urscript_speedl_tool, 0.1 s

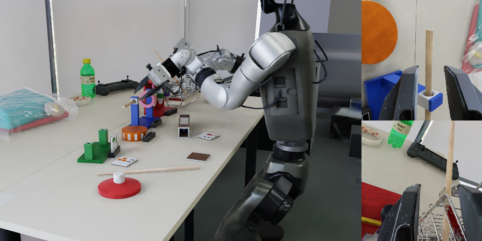R -35 230 1555, -76 10 64, 52 -49 70, 30. L -119 273 1239, -76 65 -3, -64 -74 20, 21. Camera 400, 0 27 96, 100 0 0

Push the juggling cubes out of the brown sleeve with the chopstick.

speedl(in_tool([-0.005, -0.002, 0.000, -0.01, 0.00, -0.04]), a=5) # right
rq_move(165) # right
speedl(in_tool([0.000, 0.000, 0.000, 0.00, 0.00, 0.00]), a=5) # left
rq_move(189) # left
